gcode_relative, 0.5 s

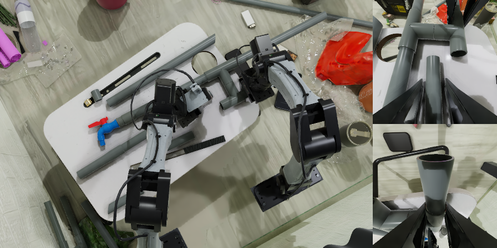R 302 -254 18, -1 26 -96, -100 1 1, 33. L 348 -104 17, 5 -67 -74, -100 -8 1, 42. Camera 151 42 1285, 12 -7 -99, -46 -89 0

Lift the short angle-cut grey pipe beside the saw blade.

T1 G91 G1 X0.0 Y0.0 Z0.0 A0.0 B0.0 C0.0 S0.0
T2 G91 G1 X-8.8 Y9.7 Z38.8 A-0.9 B0.0 C-1.9 S42.4
